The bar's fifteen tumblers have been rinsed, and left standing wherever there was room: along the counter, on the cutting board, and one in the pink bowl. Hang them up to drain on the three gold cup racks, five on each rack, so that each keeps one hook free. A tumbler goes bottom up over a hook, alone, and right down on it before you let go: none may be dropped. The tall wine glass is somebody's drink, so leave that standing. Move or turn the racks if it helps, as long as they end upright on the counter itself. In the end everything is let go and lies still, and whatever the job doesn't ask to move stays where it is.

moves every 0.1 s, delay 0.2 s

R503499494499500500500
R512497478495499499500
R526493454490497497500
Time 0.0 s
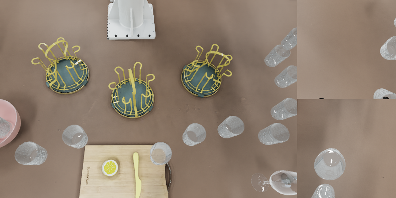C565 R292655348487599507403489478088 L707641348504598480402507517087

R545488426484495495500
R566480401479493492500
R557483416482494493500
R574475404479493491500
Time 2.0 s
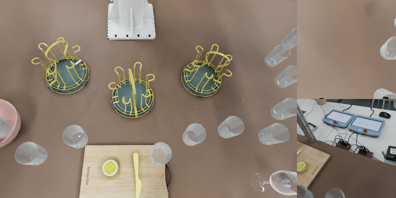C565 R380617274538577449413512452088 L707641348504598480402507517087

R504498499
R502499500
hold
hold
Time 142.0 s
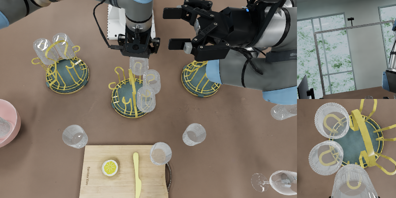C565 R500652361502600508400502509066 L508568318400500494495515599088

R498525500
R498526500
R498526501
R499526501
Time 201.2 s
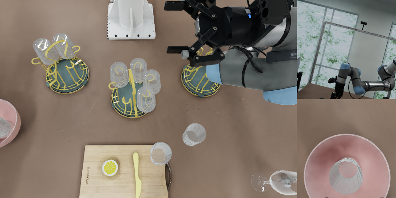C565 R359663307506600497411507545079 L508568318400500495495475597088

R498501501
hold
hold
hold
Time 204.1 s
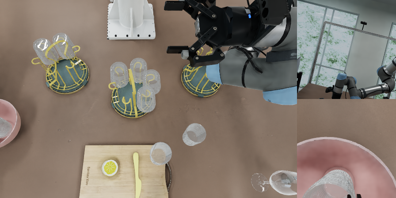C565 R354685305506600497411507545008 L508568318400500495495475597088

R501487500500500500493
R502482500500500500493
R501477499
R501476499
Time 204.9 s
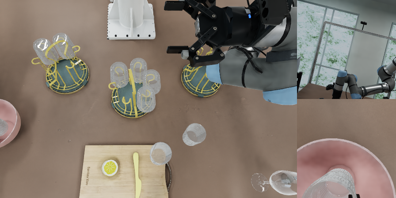C565 R354678305506600498411506546008 L508568318400500495495475597088

R501476500
R501475500
R501474500
R501474500
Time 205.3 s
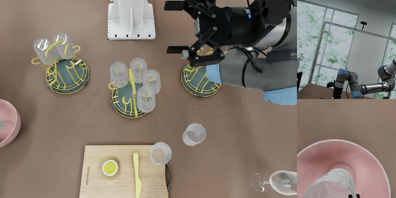C565 R354673305506600498411506546008 L508568318400500495495475597088

R501477499
R501477499
R501477499
R502475499
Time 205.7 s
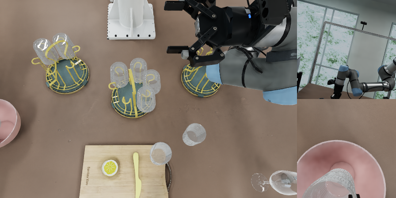C565 R354667305506600498411506546008 L508568318400500495495475597088

R502474499
R502474499
R502474499
R502476499
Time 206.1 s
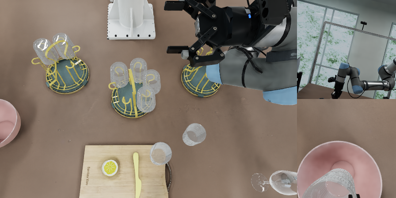C565 R354662305506600498411506546008 L508568318400500495495475597088

R502482499
R502488499
R502493499
R502495499
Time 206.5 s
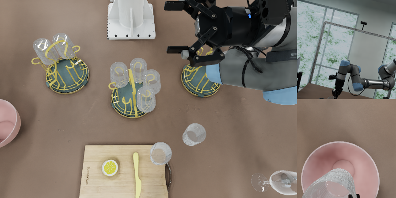C565 R354657305506600498411506546008 L508568318400500495495475597088

R502497499
hold
hold
hold
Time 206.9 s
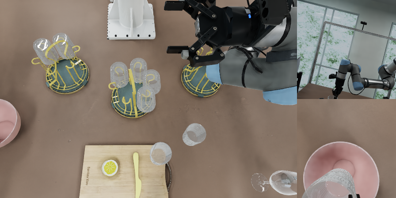C565 R355655305506600497411506545008 L508568318400500495495475597088

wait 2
R501501499
R505500495498498499493
R512499488496495498493
R522497480494492497493
R533494472491489496493
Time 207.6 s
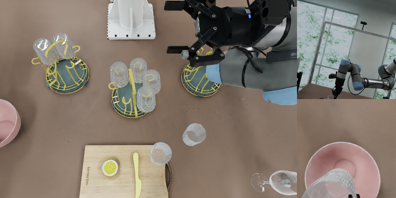C565 R355655304506600496411507544008 L508568318400500495495475597088

R544491465489486494493
R554487459486483493493
R564482454483480491493
R574478451481477490493
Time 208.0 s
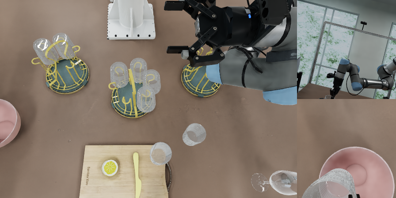C565 R366653295512599488407516533008 L508568318400500495495475597088

R584472450479474488493
R593467451477472487493
R601461454476470486493
R607456459474469485493
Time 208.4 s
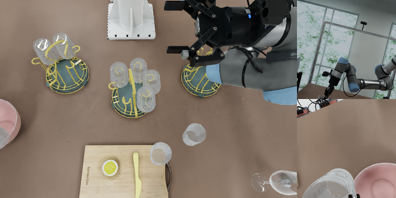C565 R382647285523594477405527513008 L508568318400500495495475597088

R612450465473467484493
R615445473472466483493
R616440482471466482493
R616436491471465481493
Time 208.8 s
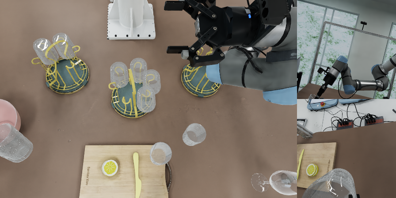C565 R408636275543584466410538481008 L508568318400500495495475597088

R614433501470465480493
R611431510470465480493
R606430519470466479493
R599430527470467479493
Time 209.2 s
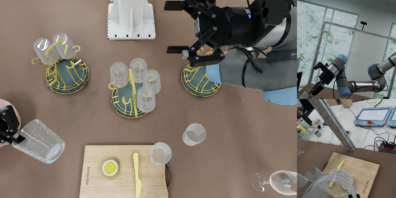C565 R439618273569563464430543442008 L508568318400500495495475597088

R591431535471467478493
R583433541472468478493
R574436546473469478493
R565439549474471479493
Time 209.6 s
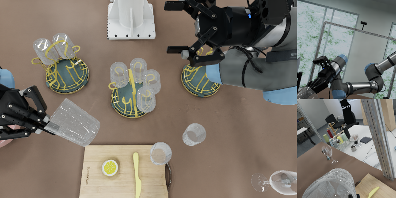C565 R460604279585544471454537419008 L508568318400500495495475597088

R557444550476472480493
R548449550477474481493
R540454549479476482493
R533460546481478483493
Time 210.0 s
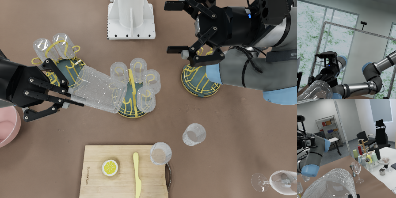C565 R476587293597521489484522404008 L508568318400500495495475597088

R527466543483481484493
R521472538485483486493
R516477532488486488493
R512482526490489491493
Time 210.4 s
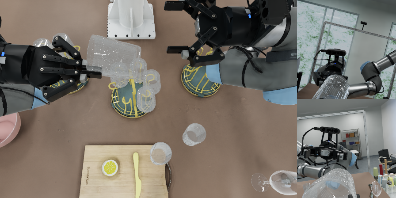C565 R482579302600508502501509400008 L508568318400500495495475597088

R509488519493492493493
R506493512496495496493
R504496507498497498493
R502498503
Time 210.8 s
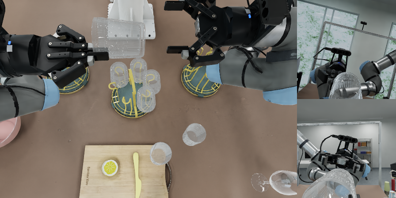C565 R485575308599501510510501401008 L508568318400500495495475597088

R502500502
hold
hold
hold
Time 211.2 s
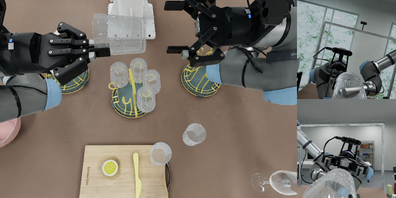C565 R485574309599500512512500401007 L508568318400500495495475597088

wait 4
L495504500
L491509499
L487513499
L484515499
L482516500
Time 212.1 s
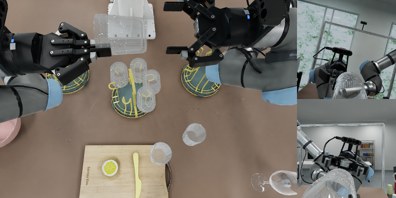C565 R486575309599500512512500401007 L507570318400500495495475597088

L483516500
L481512500
L480508499
L481504499
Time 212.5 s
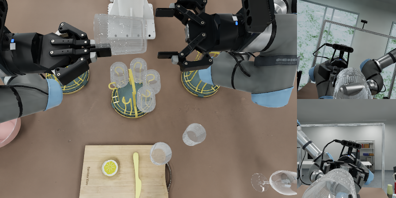C565 R486575309599500512512500401007 L503573318400500495495475597088

L482502499
L485501499500500500460
L487500500500500500460
L490500500500500500460
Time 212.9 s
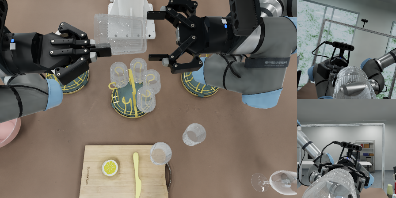C565 R486575309599500512512500401007 L499574318400500495495475597088

L492500500
L494500500500500500460
L495500499500500500460
R500499500500500500536 L496499499500500500460
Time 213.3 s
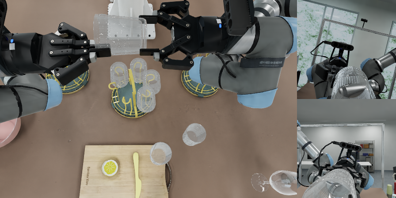C565 R485575309599500512512500401008 L497574318400500495495475597067

R501498501500500500536 L497499500500500500460
R501498501500500500536 L498498500
R502497501500500500536 L498497500
R501498500500500500528 L505497501
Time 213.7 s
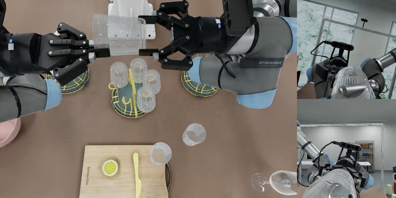C565 R485574309599500512512500401016 L497574318400500495495475597067

R501498500500500500513 L511497501
L516497501
L521497500
L521497500
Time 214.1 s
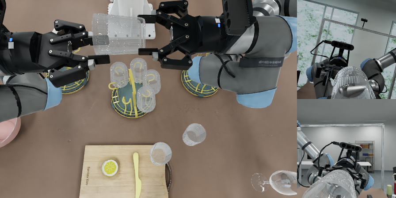C565 R485574309599500512512500401043 L498574318400500495495475597067

L520497500
R501497500493500499507 L517496500500497494490
R501495500486501499507 L515495499500494488490
R500494500479502498515 L513494499501491482490
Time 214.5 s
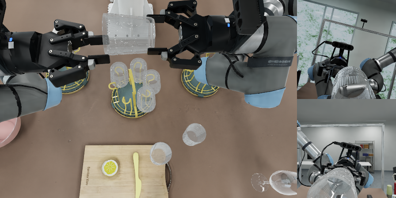C565 R485574309599500512512500401044 L502574319400501495495475597067

R500493500474502498515 L512493499501489478490
R499494499472503498517 L512493499501489476490
R498494499471503498515 L512493499501489475490
R499494499470503498517 L512493500501489475490
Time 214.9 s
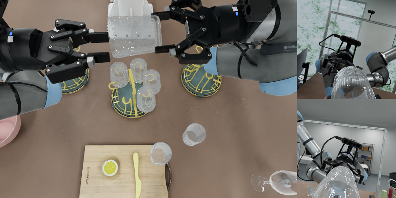C565 R486572309599500510510482402056 L505573318402516488484476596067

R499494499470503498514 L513493500501488475490
R499494499470502498517 L513493500501488474490
R498494499470502498515 L513493500501488474490
R498494499470502498518 L513492500501489474490
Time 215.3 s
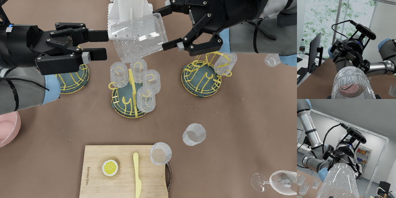C565 R486570309600500508507458410070 L507571318409536479470480593067

R498494499470503498515 L513492500501489474490
R499496499477502499510 L511494501501492481490
R499498499484502499508 L508495501500494487490
R499499499491501500500 L505496501500497493490
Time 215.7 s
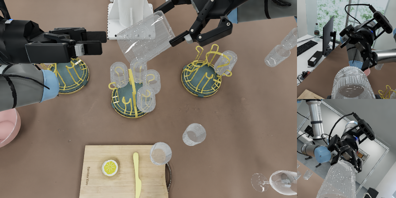C565 R486568309600500506505437423085 L510570318422555471458486590067

R499500499496501500500 L503497500500498496490
L502497500
R498501499 L501497500
R498502500 L501498500
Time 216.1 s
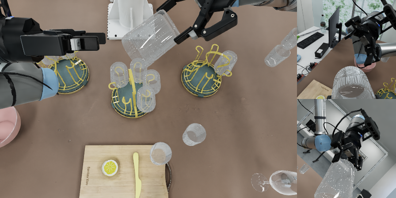C565 R486568309600500505504431427088 L511570318426560470455489588067

R499501500 L500498500
hold
hold
hold
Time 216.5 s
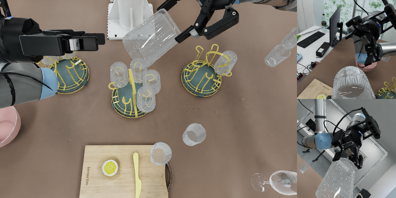C565 R486568309600500505504431428088 L511569318426560469454489588067

hold
hold
hold
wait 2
L501503500
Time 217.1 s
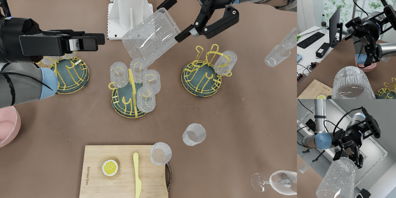C565 R486568309600500505504431427088 L511569318426560469454489588067

L504510503503498499490
L510519507506495497490
L517532512511491495490
L524545519515487493490
L533556527519483491490
L542566535522480489490
L551574544525477486490
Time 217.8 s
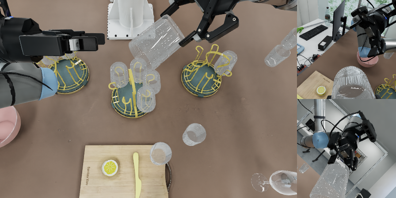C565 R486568309600500505504431427088 L516577321431566469447483583067

L559579554527475484490
L568581564528473482490
L576580573529472480490
L560560559522479484490
